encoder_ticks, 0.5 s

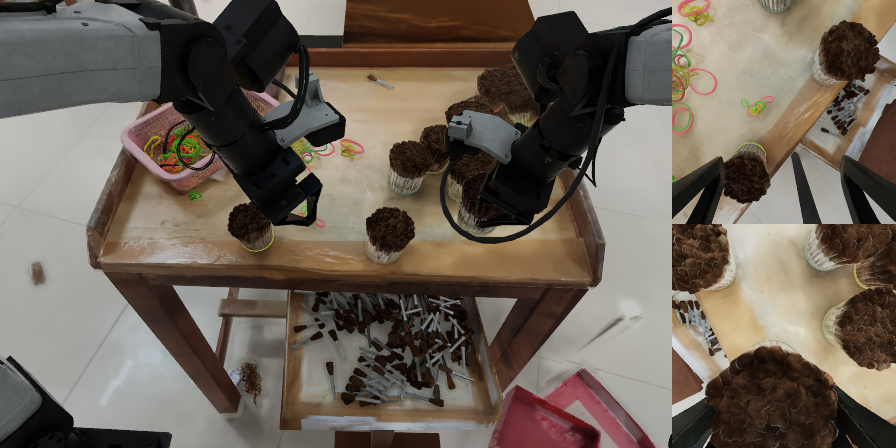R joints 19 98 67 -45 -13 -47, 321 -159 84, 14 29 -95, 92 -39 2, 60. L joints -33 94 71 -48 7 18, 295 95 123, 20 -27 -94, -79 -61 1, 88. Camera -80 -2 554, 61 6 -79, 6 -100 -3
2260,3160,2806,1533,1896,1515,60,1671,3116,2854,1498,2126,2252,88

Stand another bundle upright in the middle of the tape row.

2388,3183,2721,1683,1981,1838,34,1649,3147,2881,1488,2103,2209,89
